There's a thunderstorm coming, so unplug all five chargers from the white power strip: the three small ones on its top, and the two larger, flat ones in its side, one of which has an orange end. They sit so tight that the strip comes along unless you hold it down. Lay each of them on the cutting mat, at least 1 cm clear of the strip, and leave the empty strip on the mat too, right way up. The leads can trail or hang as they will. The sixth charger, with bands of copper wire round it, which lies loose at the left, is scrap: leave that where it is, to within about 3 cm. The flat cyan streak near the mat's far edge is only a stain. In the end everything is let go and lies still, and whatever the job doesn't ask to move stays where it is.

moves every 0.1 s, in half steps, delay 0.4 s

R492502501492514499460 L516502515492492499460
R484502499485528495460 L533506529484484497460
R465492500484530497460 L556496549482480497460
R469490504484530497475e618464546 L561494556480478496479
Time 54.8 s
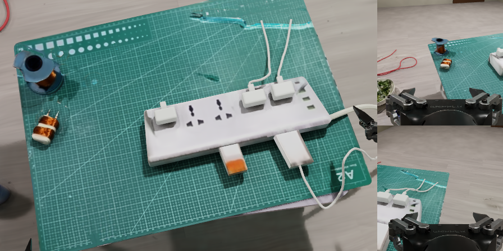C573 R583749334465563569589499546104e604691191 L427745274501554584600501499104e449665134

R471492505484530497487e699438588 L566490563482480497491
R481512484474532489495e692436619 L562490562482480497500e399540575
R477524471475522491500e628452599 L541490542491488496500e363502550
R481520472477518492500e570476582 L543504530486498499500e349494568
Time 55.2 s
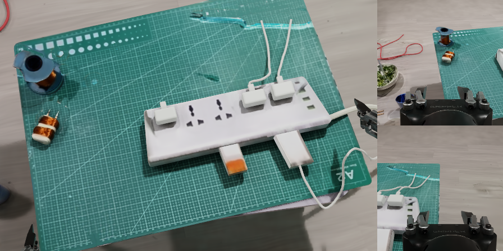C573 R580749333479571567596502528059e599693192 L432748278490566574599501512058e452672138

R479510484483514493500e521500565 L559506542488500500500
R476498500491510496500 L550500546492502501500
R465498502494502497500 L552504546492502499500e442522591
R449502499492496501500e508500554 L550504550492502499500
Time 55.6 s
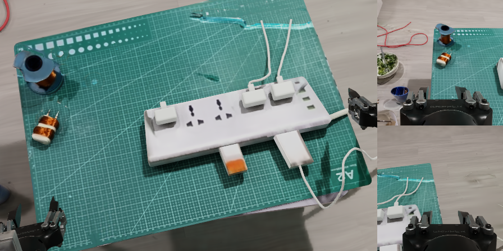C573 R577749332492578562599501510051e622686206 L441747287483574565597500525053e442680150

R445504498492494501500e513496559 L553502553492502499500
R448500505492492497500 L550504548492502499500e478524596
R431506497488492500500 L550504548492502499500e484520595
R427504501490492500500 L546504547492500499500
